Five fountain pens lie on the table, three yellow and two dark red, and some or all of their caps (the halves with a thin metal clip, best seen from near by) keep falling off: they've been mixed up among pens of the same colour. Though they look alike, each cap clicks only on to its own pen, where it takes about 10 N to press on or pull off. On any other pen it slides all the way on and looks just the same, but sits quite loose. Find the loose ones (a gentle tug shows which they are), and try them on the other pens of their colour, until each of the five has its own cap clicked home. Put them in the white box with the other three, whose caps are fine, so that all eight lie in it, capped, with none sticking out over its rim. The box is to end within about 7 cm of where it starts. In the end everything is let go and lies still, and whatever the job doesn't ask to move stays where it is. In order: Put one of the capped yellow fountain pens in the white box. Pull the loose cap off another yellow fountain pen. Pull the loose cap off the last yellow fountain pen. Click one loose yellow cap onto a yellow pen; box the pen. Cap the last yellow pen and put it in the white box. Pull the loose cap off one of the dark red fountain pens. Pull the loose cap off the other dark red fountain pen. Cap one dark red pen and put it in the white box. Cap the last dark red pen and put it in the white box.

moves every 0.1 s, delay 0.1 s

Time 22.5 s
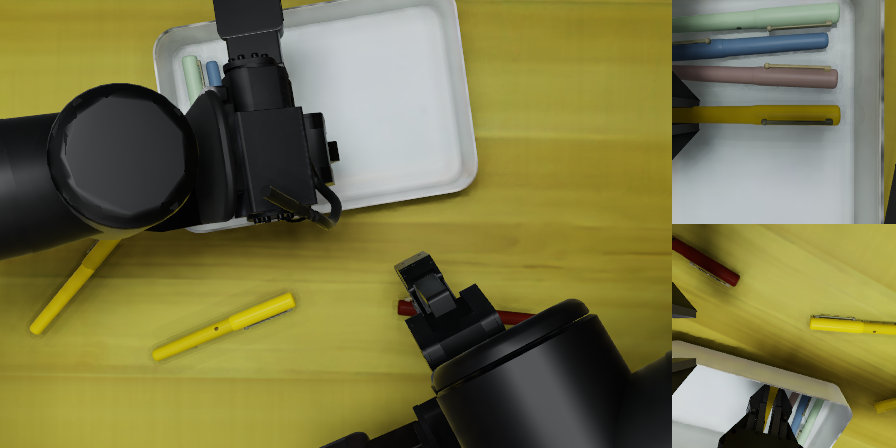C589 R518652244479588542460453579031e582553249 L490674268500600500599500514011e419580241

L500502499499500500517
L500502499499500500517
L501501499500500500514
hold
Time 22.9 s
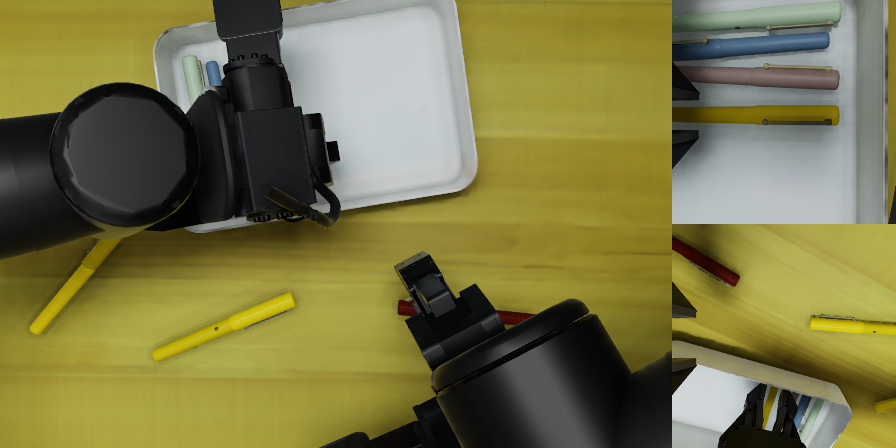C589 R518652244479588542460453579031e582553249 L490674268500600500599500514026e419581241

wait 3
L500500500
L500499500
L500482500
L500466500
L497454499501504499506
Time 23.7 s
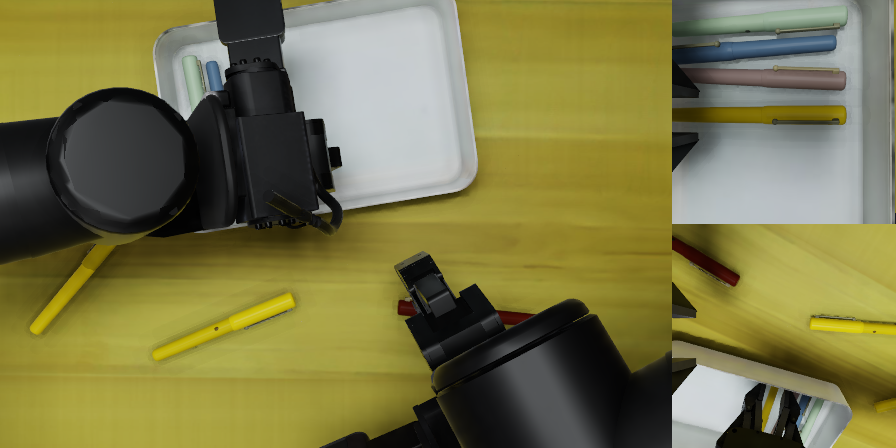C589 R518652244479588542460453579031e582553249 L490668267499600499599501514027e416578241

L494450495501508499506
L490468488501513499500
L488487484501518499500
L484502479500520500500
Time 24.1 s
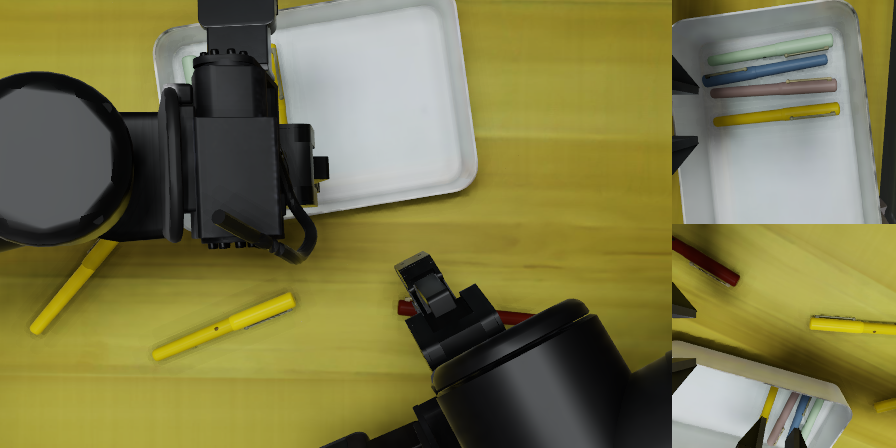C589 R518652244479588542460453579031e582553249 L487656262501600500600499495032e410572240

L484506480500519501500
L484508479500519501500
L485507479500519500500
L484508478499519501500
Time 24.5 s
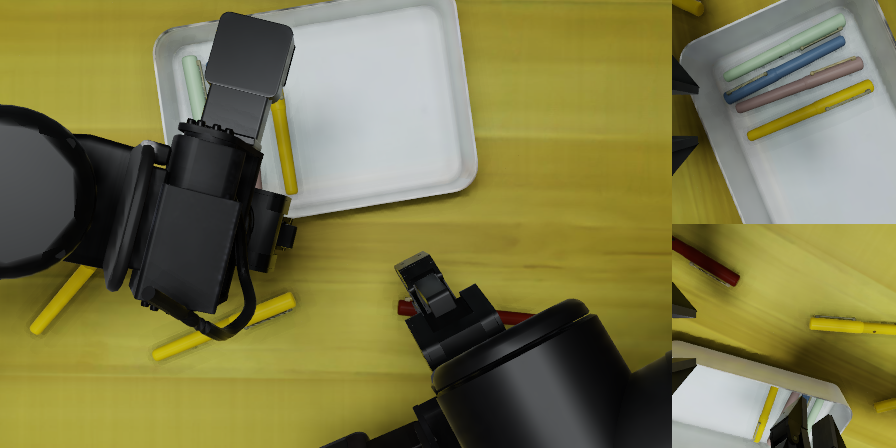C589 R518652244479588542460453579031e582553249 L481658254501600500594500467032e406570239

L484508478499519501500
L484508478500519500500
L484507479500519500500e491503492
L484507478500519500500e492504492
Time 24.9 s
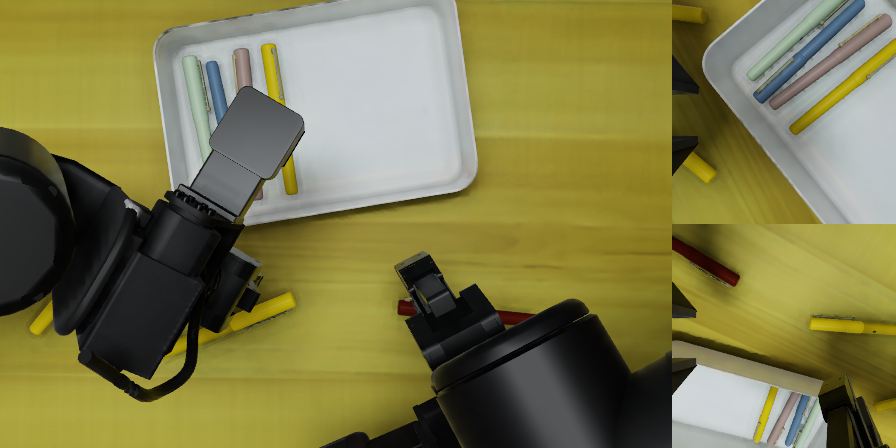C589 R518652244479588542460453579031e582553249 L474662246500600500581500442032e403569237

L486508478499519500500
L486508477499519500500
L486508478500518500500
L490505486500511501500
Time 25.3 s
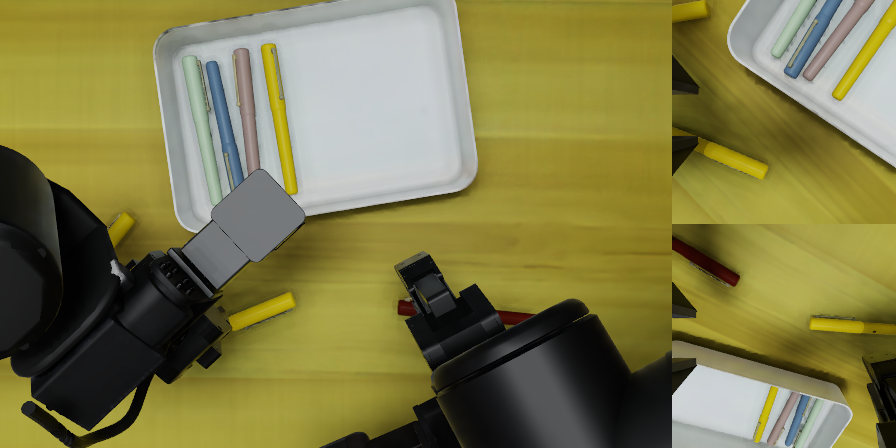C589 R518652244479588542460453579031e582553249 L470665239500600501565500424032e401570235

L492504487499509501500
L492505488500510500500
L492504487499509500500
L493504488499507500500
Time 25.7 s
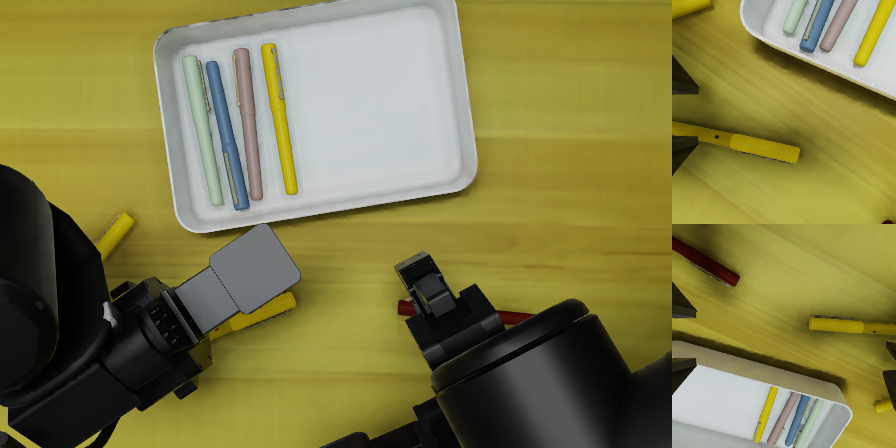C589 R518652244479588542460453579031e582553249 L466667233500600500551500414032e400570234

L495502493500505500500
L496502493499504501500
L496502494499504501500
L496502494500505500500e497504495
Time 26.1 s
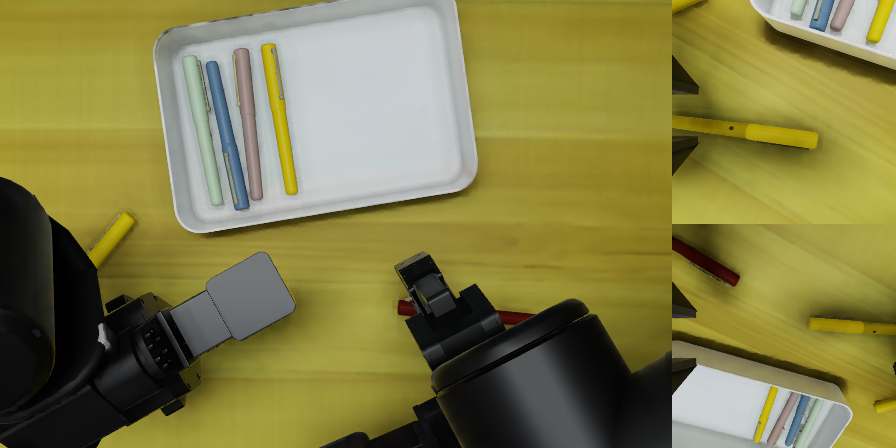C589 R518652244479588542460453579031e582553249 L464668231500600500546500411032e399570233

L496502494500505500500e496504495
L497502494499504500500
L497501496500503500500
L498501497
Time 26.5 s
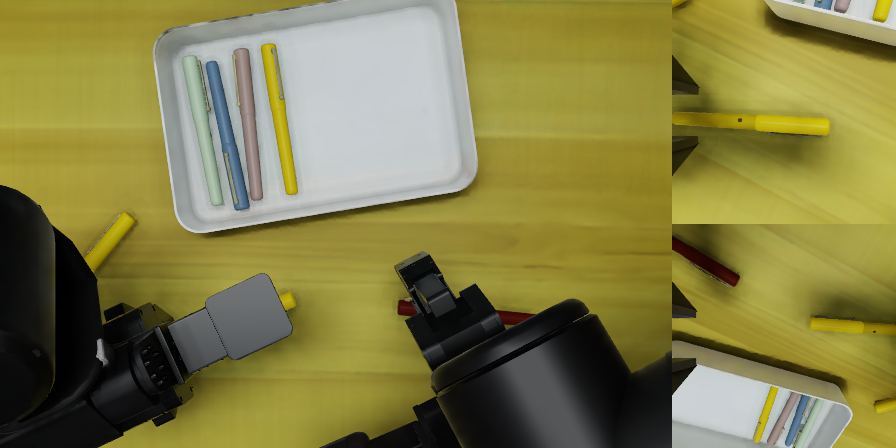C589 R518652244479588542460453579031e582553249 L463668230500600501540501408032e398571232

L498501497
L499500498
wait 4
L499506499500502500500
L499511499
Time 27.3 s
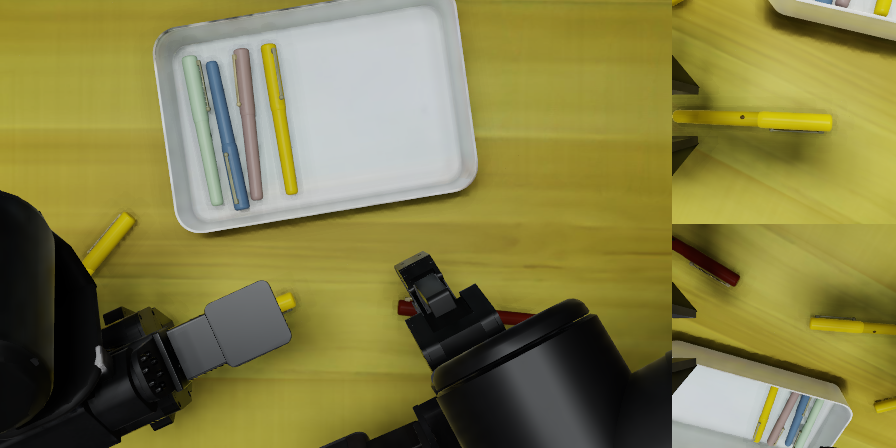C589 R518652244479588542460453579031e582553249 L463669229500600501539501408032e398572232

L500512498499502500500
L501509499
L501507500
L501507499
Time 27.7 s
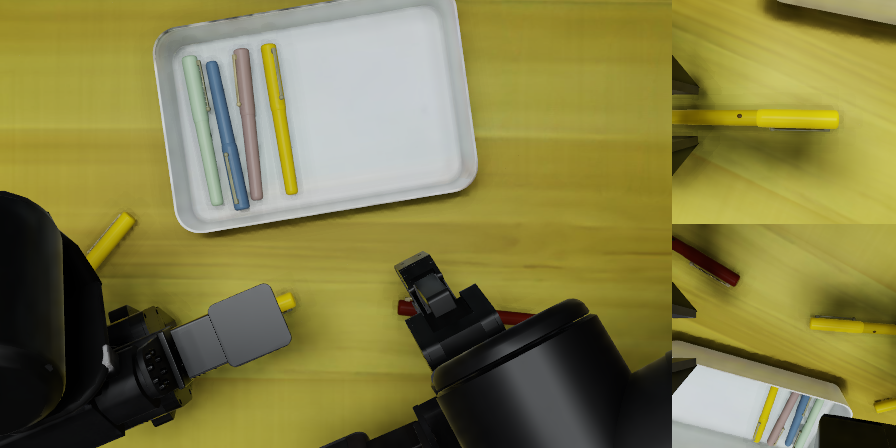C589 R518652244479588542460453579031e582553249 L462673229500600500537500407032e399573232

L502507499
L502507500
L501506500
L501504500
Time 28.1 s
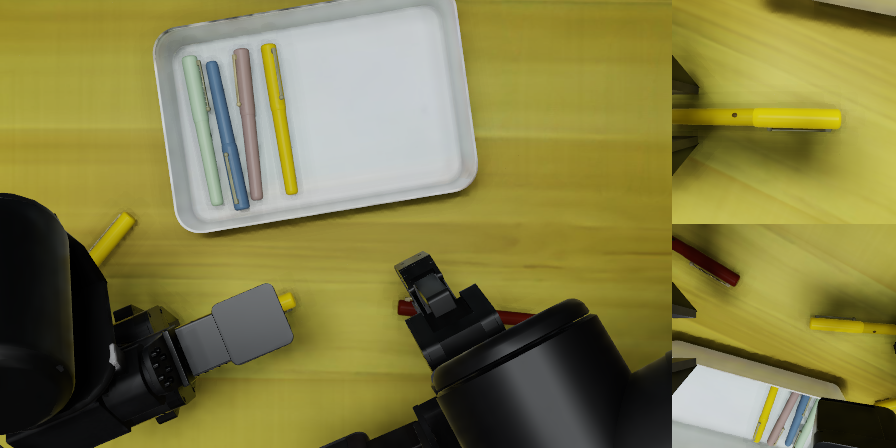C589 R518652244479588542460453579031e582553249 L462676228500600500537500407032e400574232

L501502500
L502501500500501500468
L501501500500501500468
L501500500500501500480
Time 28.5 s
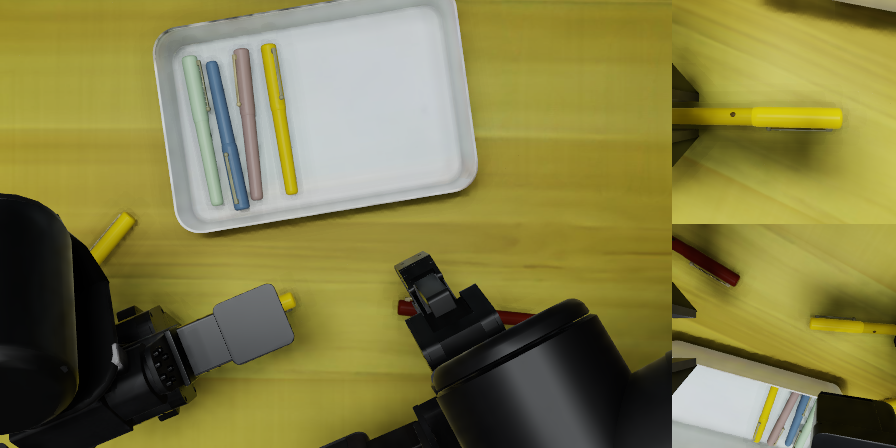C589 R518652244479588542460453579031e582553249 L463676228500600500537500407011e400575232

L500500501500500500490
L500500501500500500490
L500500500500500500490
L501485500
L501470501
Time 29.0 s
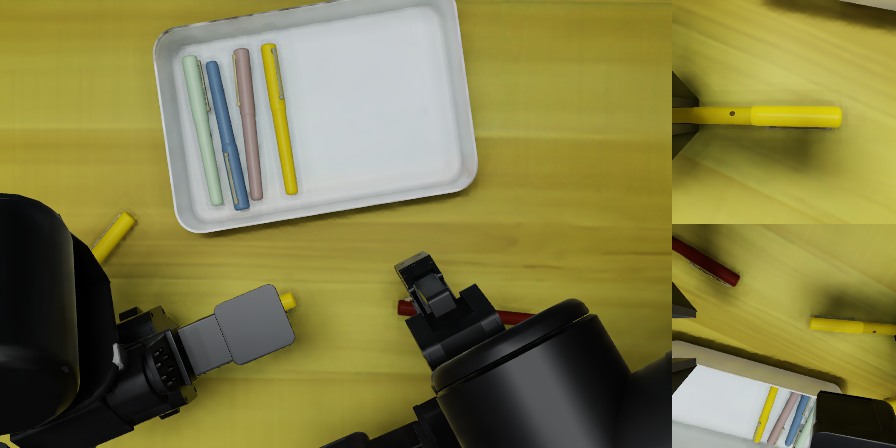C589 R518652244479588542460453579031e582553249 L462674227499600499537499407011e400574232

L502475504
L513481508497499497490
L523480508491498495490
L525480514492498495490
